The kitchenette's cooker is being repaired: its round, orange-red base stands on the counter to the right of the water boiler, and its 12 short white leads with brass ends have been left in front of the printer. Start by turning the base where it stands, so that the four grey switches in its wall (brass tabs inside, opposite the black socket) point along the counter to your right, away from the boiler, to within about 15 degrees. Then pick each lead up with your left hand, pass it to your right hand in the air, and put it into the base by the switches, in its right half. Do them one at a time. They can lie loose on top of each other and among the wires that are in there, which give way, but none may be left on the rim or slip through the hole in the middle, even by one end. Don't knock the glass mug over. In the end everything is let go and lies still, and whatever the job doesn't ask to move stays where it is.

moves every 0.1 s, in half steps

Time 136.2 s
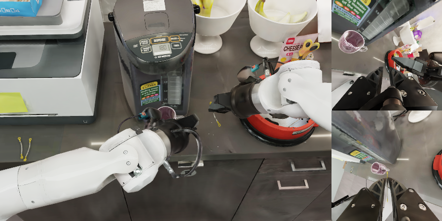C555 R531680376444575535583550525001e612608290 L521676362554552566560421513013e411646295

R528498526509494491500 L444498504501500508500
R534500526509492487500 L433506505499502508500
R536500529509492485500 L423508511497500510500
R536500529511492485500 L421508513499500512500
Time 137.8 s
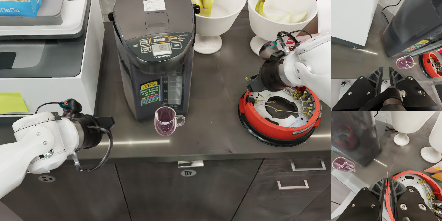C555 R559679398467583546582501558001e607606294 L463687365533573560587452511013e390636268

R542506529511492487500 L424522497499500518500
R544508529509492485500 L424524493497500516500
R540508529509490485500 L426522493497502516500
R540510529511490485500 L424522495497502516500
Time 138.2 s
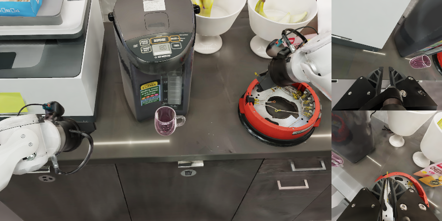C555 R566680403471582549578490562001e606606295 L450691364526577558592462510013e388635263

R540514525509492485500 L426522495497500516500
R539516523509492485500 L426524493497500516500
R537516523509492485500 L428524493497502516500
R537518521509492485500 L426524493497502516500
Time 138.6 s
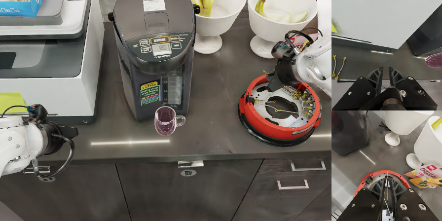C555 R575683408478581554571475566001e605607297 L434695363516581556596475508013e387634258

R535520518509490485500 L426526491497502516500
R537524517509490487500 L426526491497500516500
R537524517509490487500 L426526491497500516500
R539528519509492485500 L428528491497502514500
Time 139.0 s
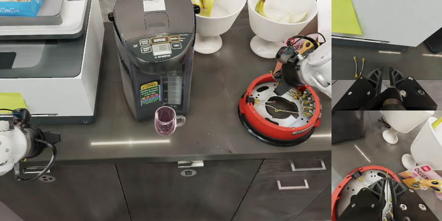C555 R582687412482579558562463569001e604608298 L420700362508583555599486507013e386634255

R539530517509492485500 L433528489497502510500
R533528514509492487500 L439526490497500508500
R527520512507496490500 L455520491498498506500
R525518510505496492500 L468522494498500506500
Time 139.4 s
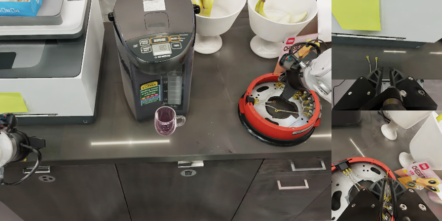C555 R588692414485577562556455570001e604611299 L409704361503584555600492506013e385634252

R523518510505496492500 L476526494497502508500
R521518510505496492500 L480528495496500506500
R515514509504496494500 L488522495498500504500
R514510507502498494500 L490518497498502504500
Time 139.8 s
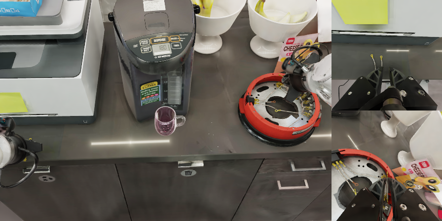C555 R591694416486576564552451570001e604612300 L406707361500584554600497506013e385634252

R512508505502498494500 L492516495
R512506507e504512500 L490516497498500504500
R514508507502498496500e504514500 L490516497
R512508507502498496500 L490516497500500504500
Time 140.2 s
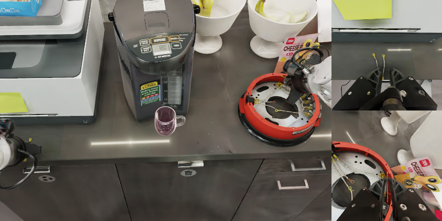C555 R593696417488575564549448570001e604614300 L403710361497585553600500505013e386635253

R506504504 L494510496
R504500502 L500506496
L502504498
L502504498
L502504498
L502504498
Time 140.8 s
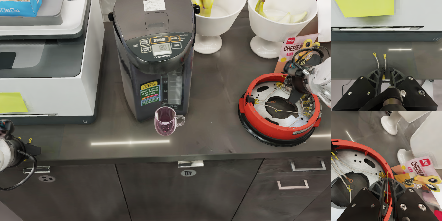C555 R594697417488575565548447570001e604615300 L403711360497585553600500506013e386635253

hold
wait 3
R502514504 L500510502500502500500
R504526506 L498520504500504500500
R502530504 L496524502
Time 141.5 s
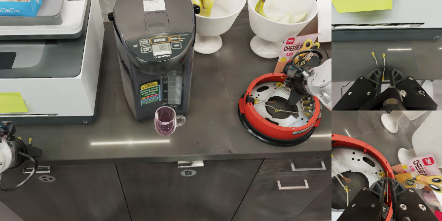C555 R595700418488575565548447570001e603616301 L403713361498585553600500504013e386635253

R502526504 L496520502498502500500
R500520504 L498514502
R502514502 L498510500
R500506502 L498508500
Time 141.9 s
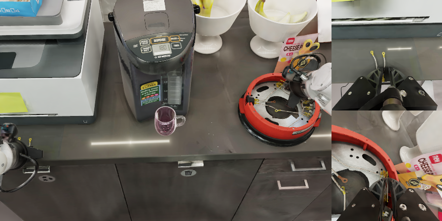C555 R595703418488575565548447570001e603618303 L403716361499585553600500503013e386636254

R498504502 L498506500
R496502502502500502514 L498504500500500500487
R496500502502500502510 L498504498500500500487
R498500500500500502506 L496504498
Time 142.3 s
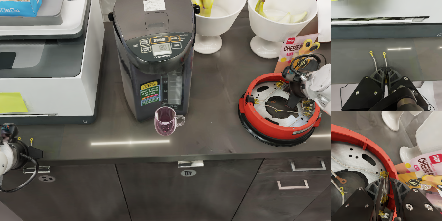C555 R595704419488575565548446570011e603619303 L403716361499585553600500502001e386636255

L496504498
L496504498
L496504498
R496486494 L496484496
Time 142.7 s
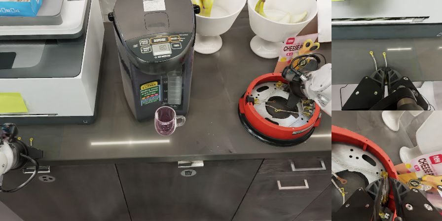C555 R595704419488575565548447570010e603619303 L403716361499585553600500502001e386636255

R493470489 L496466496
R483450483498502502500 L524444504503498492499
R476444474496504506500 L553436510505496482499
R468454474493506512500 L567446511505498482499
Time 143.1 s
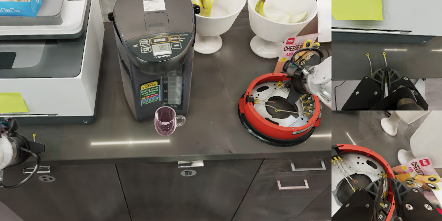C555 R592695414487576564552450570010e606613299 L410707361505585553600492504001e386635253

R468468474491508515500 L568460509503498486499
R466474476489510517500e515496483 L572466509503498488499
R477482484493506512500e511502489 L549474509505500492499
R467482482495506512500 L550476507505500490499
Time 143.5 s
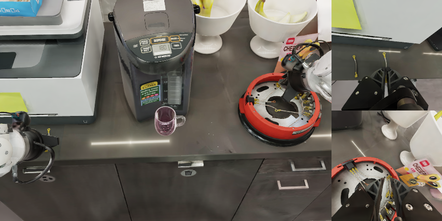C555 R587691410484579560561460569010e608612296 L421702362510583555599484506001e386634255

R460484469491508513500 L560474506503498486499
R450474466489508517500 L574470509503498484499
R467482480493506512500 L548478507503500490499
R469484482495506510506 L548478505503500490499
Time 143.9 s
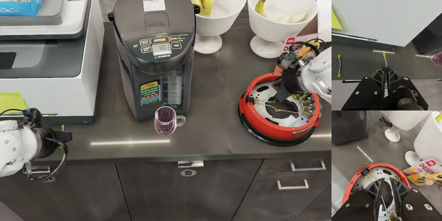C555 R579687404480581556568471567011e610610293 L432699363517581556596475507001e386635258

R466488474491508513506 L560474506503498486499
R458484471489508517500 L576470509503498484499
R473488482493506510500 L550478507503498490499
R475488484495506510500 L550478505503500490499
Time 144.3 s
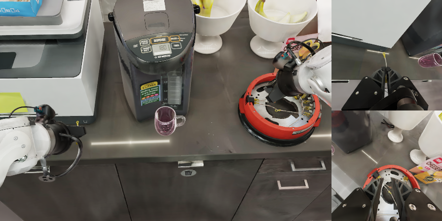C555 R573685400476582552574481565015e611610291 L443695364523579557594466509001e387635261

R469486478491510515500 L560474506503498486499
R464484473489510517500 L576470507503498484499
R475488484495506510500 L550480503503500490499
R475490484495506510500 L550478503503500490499
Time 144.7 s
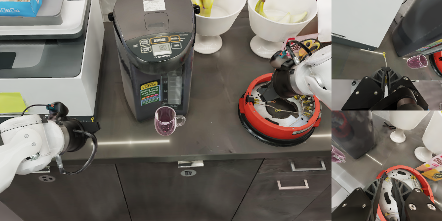C555 R568683396471582549579493560015e612610290 L454691365529576558590457510001e389636265

R468488476491508513500 L560474506503498486499
R462484473489510515500 L576470505503498484499
R475488484493506510500 L550480503503500490499
R477488484493506510506 L552482504503500490499
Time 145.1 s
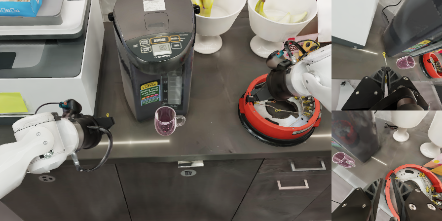C555 R562681391466583545583504555016e613610289 L466687366535572560585449511001e390636269

R470488476491510515506 L562478504503498484499
R462484473491510517500 L578476501503500482499
R475490482493504510500 L552484502503500490499
R477490482493504510500 L554486500503500490499
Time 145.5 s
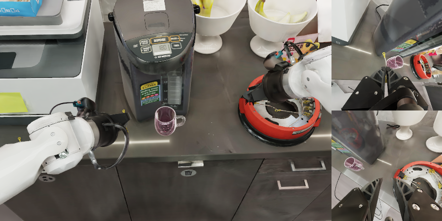C555 R556679387461582542585516550020e614611288 L477684366540567562580441512001e393638274

R469488478491510513500 L564484500501498488499
R464484473491510515500e501486490 L580484498501500486499
R475490482495504510500e498482494 L554488498503500490499
R479494481493506508500 L554492496501500490499
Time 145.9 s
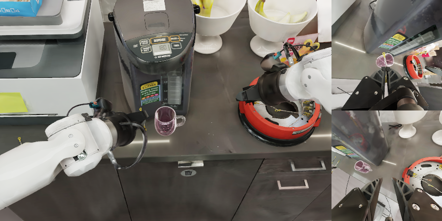C555 R551677383456580540586525544020e614609286 L488682366544564563576436512001e396639279

R468490474489510513500 L564490498501498488499
R460486469489510515500 L581490496501500486499
R475490480495506510500 L552494496501500492499
R471490480495504510505 L552494498503500492499
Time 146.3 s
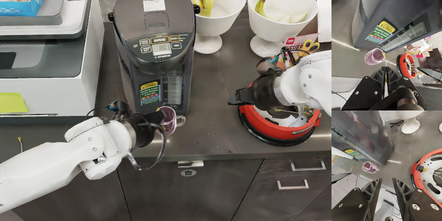C555 R544675378451578538586537535021e615609285 L501680366548559564570429513001e401642286

R460488473491508513505 L562492500503498488499
R452488467489510515500 L579492495501500486499
R469492478493506510500 L552496496501500492499
R475498484493506510500 L554494498503500492499
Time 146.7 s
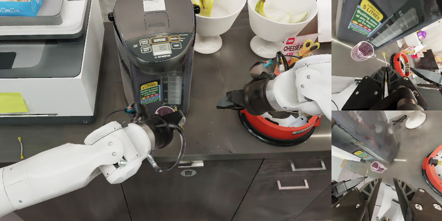C555 R537673373446576536584546529025e616608284 L511679366552555565565425513001e406645291

R473500488491508513500 L560494500503498490499
R473504486491508513500 L569496495501500488499
R479506488491506509500 L554496496501500490499
R480514495494504506500 L538498497
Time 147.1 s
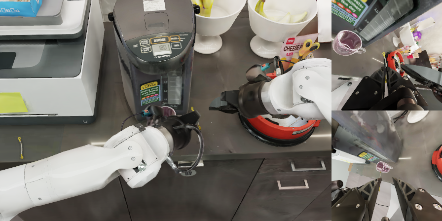C555 R532673371441573535581555521025e616609284 L522678366555551567559420513001e413648296

R480522503 L524498500500500496499
R480522505 L518498499
R484518503 L512498501
R488512505500502502500 L512498501500500498499
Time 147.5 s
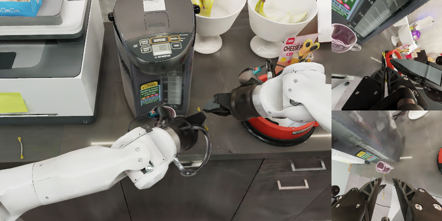C555 R528677372441573535581556519025e613608287 L527678365556550567557419513001e416649298

R490510505 L508498503
R488510503 L508498501
R488510503498500502500 L510498501500498498499
R490510503 L508498501
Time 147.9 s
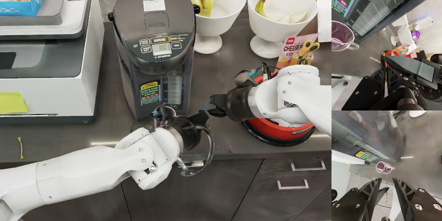C555 R526679373440572535580557518025e612609289 L529678365556549567556418513001e417649299

R496506504 L504500500
hold
hold
hold
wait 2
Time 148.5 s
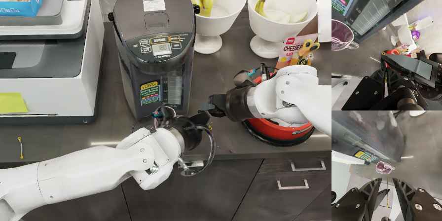C555 R526679373440572534580557518025e612609289 L529678365556549567556418513001e417649299

R500500498500500500489
R500498496500500500489
R500500496500500500479
R500500498500500500485
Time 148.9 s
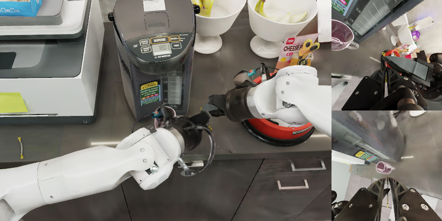C555 R526679373440572535580557518002e612609289 L529678365556549567556418513001e417649299

hold
hold
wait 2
L500500500500500500514
L500500500500500500512
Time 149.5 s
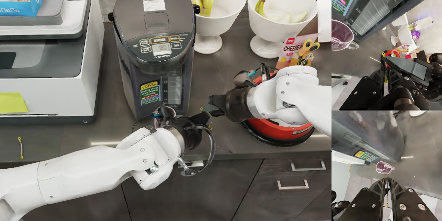C555 R526679373440572534580557518000e612609289 L529678365556549567556418513008e417649299

R510500505502498496500 L489490487500500500509
R519500513505496492500 L478482476
R530500524507494488500 L453486481500500506500
R536500529509492485500 L433496489497498512500
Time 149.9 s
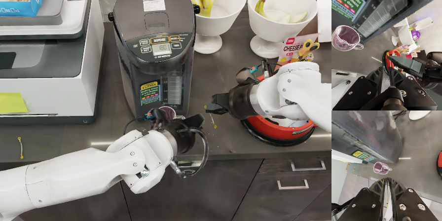C555 R530679375443575535582552523000e612608290 L523676362554551567558420514012e412647296

R530500524509494489500 L440498498497498510500
R528500524509494489500 L442500504497498508500
R534502524509492487500 L431506505497498510500
R538500529509490485500 L421508509497496512500
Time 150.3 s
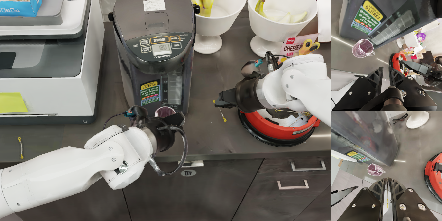C555 R536679380448577536585542532000e611608290 L510677363550557566564425516012e405644290

R525502520505494490500 L449504506500498506500
R523502520507496490500 L451504507500498506500
R530504524509492487500 L441510506497498510500
R536502529509492485500 L425512511495496514500
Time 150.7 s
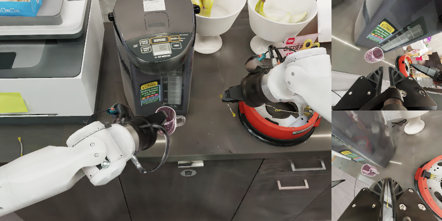C555 R540679383451579538586535538000e610607291 L500678364546560566567428518012e401642286

R525502520505496490500 L451506509497498510500
R525502518507496490500 L449506508497498508500
R533504522509492487500 L437512506497498510500
R536502527509492485500 L419514508495494514500
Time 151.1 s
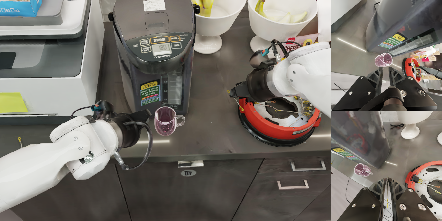C555 R546679388457581540586524545000e609607292 L487680365540565565573435521012e397640280

R523502518505496490500 L450510505497496510500
R525502518505496490500 L452510505497498510500
R533504522509492487500 L440518500495498512500
R538504529509492485500 L421520505495496516500
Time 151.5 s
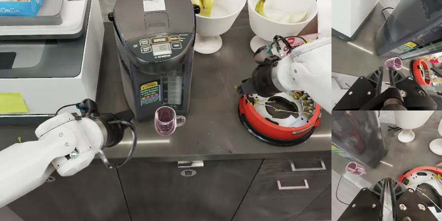C555 R552679392461582542585514550000e608606293 L476683366533570563578442524012e394638276

R525504518505496490500e490488505 L450512503497498510500
R525502520507494490500 L450512501497496510500
R534500524509492487500 L438518496495498514500
R542500531509492485500 L424522497495496516500
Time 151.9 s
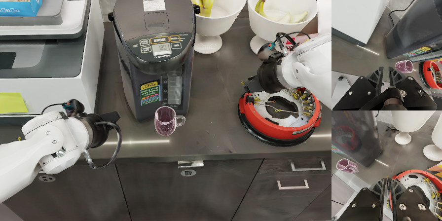C555 R556679395465583544583506555000e607605294 L467686366527574562582448526012e392637272

R527500520507496490500 L450514499497496510500
R529504520507496490500 L452516497497498510500
R536506525509492487500 L440520496495498514500
R544506529509492485500 L422522497495496516500
